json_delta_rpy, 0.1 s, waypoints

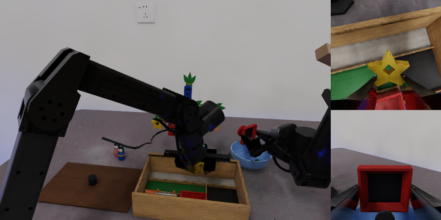R 519 -200 111, 76 65 0, 65 -76 1, 62. L 336 -34 80, 39 -20 -90, -20 -97 13, 28. Camera -195 -17 478, 92 14 -38, 15 -99 0

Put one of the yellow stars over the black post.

{"right": {"position": {"x": -0.2, "y": 0.5, "z": 0.1}, "rotation": {"roll": 0.0, "pitch": -0.2, "yaw": -0.2}, "grip": 0.58}, "left": {"position": {"x": -49.4, "y": 8.6, "z": 1.3}, "rotation": {"roll": 7.3, "pitch": 18.9, "yaw": 6.7}, "grip": 0.20}}
